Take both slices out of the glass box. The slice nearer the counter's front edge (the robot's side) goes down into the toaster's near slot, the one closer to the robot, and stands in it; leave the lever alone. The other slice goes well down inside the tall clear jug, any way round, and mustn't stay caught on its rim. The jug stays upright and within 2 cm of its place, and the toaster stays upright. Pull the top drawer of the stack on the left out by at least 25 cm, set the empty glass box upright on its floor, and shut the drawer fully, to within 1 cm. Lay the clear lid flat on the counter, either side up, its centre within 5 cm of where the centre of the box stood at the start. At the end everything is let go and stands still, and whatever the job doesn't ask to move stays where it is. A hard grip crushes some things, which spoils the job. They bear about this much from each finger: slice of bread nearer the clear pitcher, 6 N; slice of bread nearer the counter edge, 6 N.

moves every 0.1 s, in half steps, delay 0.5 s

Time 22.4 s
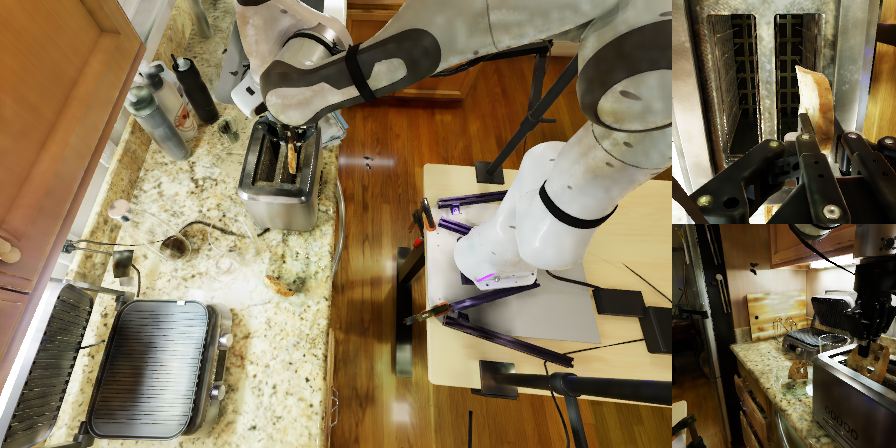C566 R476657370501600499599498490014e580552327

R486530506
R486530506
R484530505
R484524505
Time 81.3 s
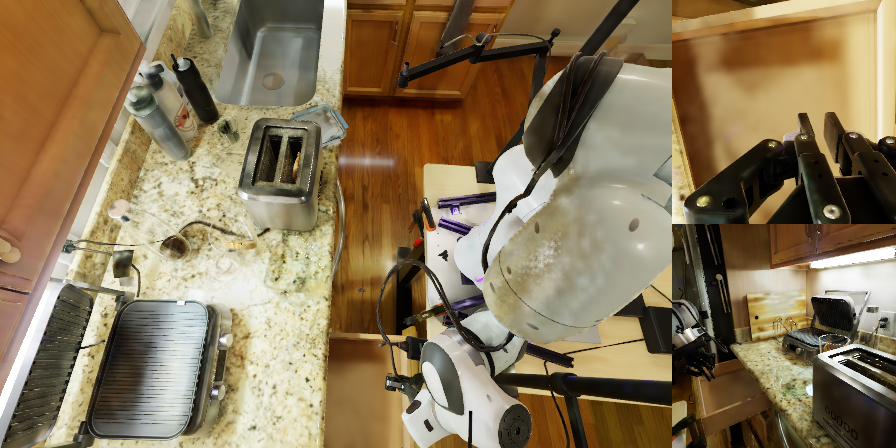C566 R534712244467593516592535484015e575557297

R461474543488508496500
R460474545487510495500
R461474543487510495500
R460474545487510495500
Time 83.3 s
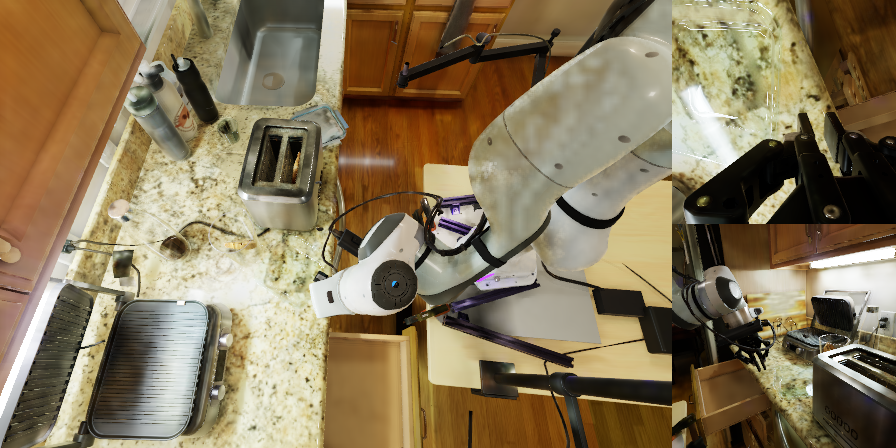C566 R498692291474595517583531453015e589550314

R479498498496502498500
R479498498
R479498498
R482500495
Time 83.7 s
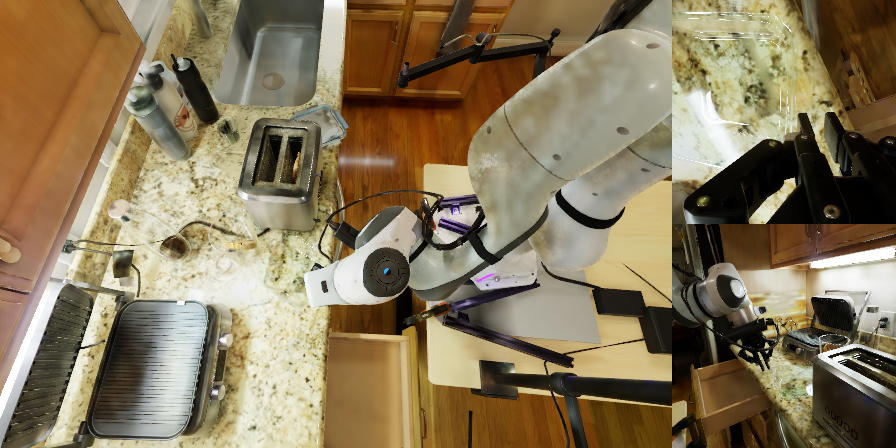C566 R496691295475595516582530451015e589550315

R487502491
R488504487
R489504486
R489504486
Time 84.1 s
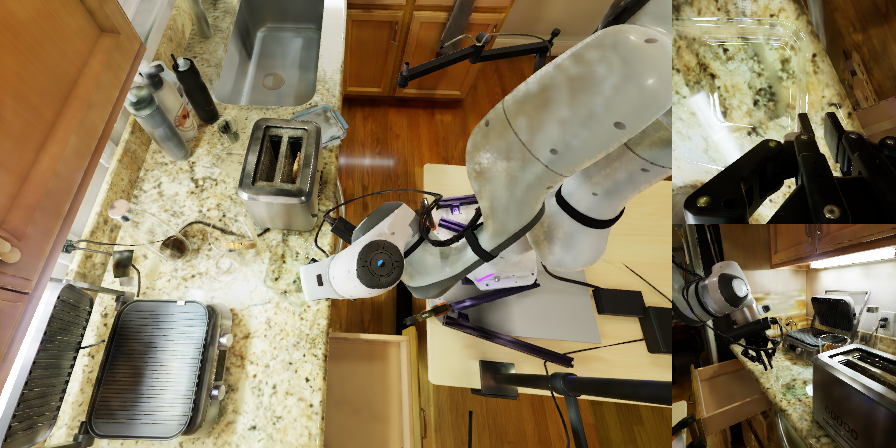C566 R495690297475596516581529449015e589550315

R489504486
R491506487
R493508487
R496508489
R498508490
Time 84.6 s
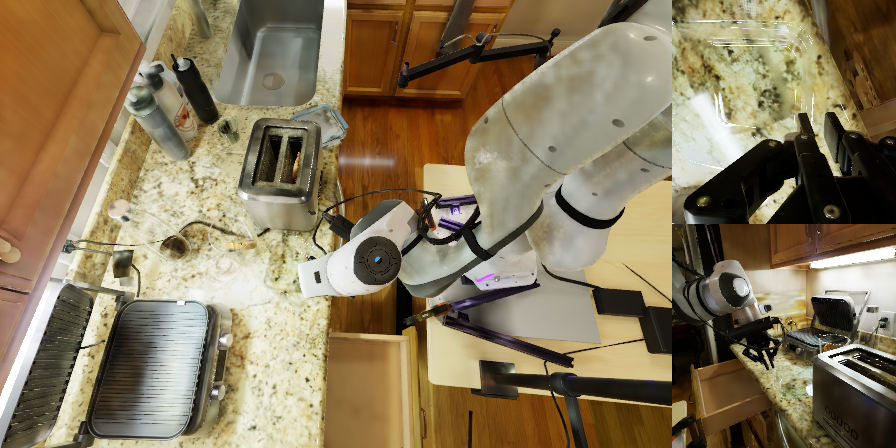C566 R494690297475596516581529449015e589550315

R499506493
hold
hold
hold
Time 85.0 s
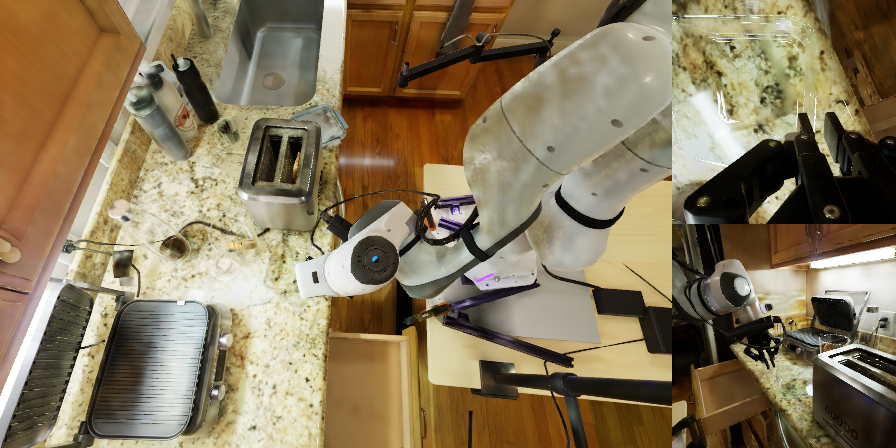C566 R493689297475596515581529449015e588550315

hold
hold
hold
hold
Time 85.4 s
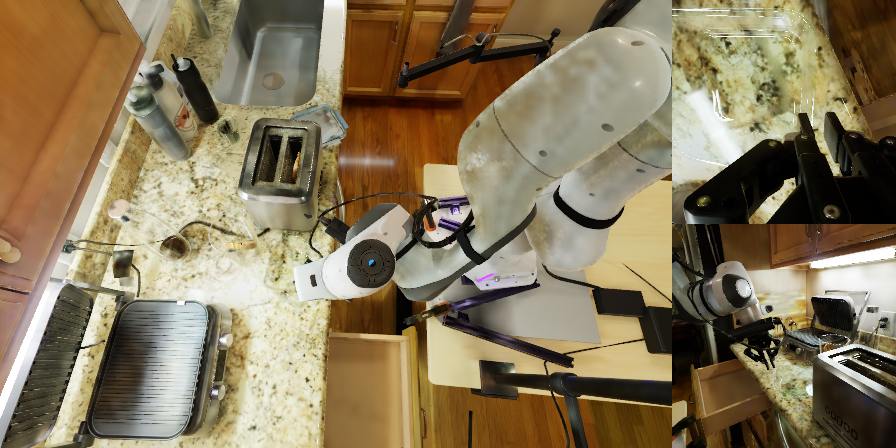C566 R492691296476596515582528449015e587550315

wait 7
R497518505500502500518
R491538509500502500518
R487556512500502500515
R482566513498500499506
R477564511
R474558507
R476552504
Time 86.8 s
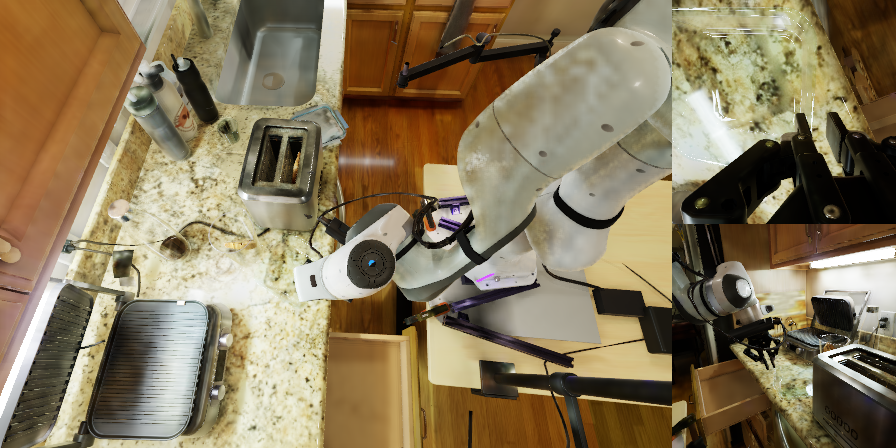C566 R492691296476596515581528449023e586550315

R479544503
R481536502
R483532503
R486530502
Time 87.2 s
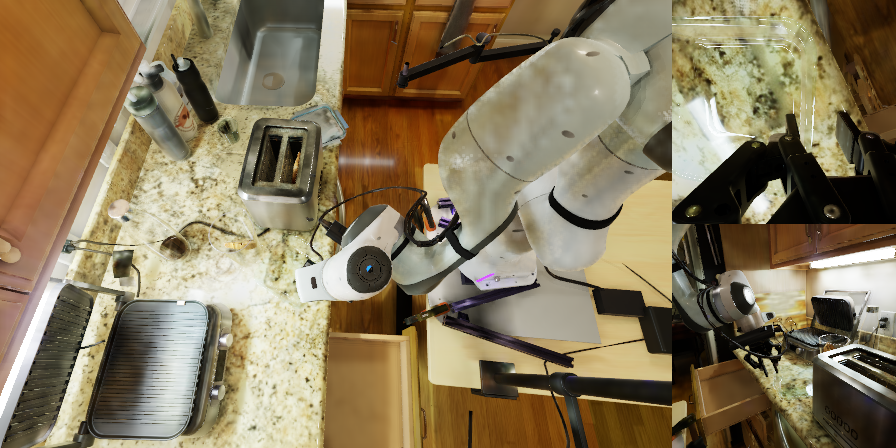C566 R492697297477596517581529449034e580552315

R486532502
R486532502
R488528501
R489524499
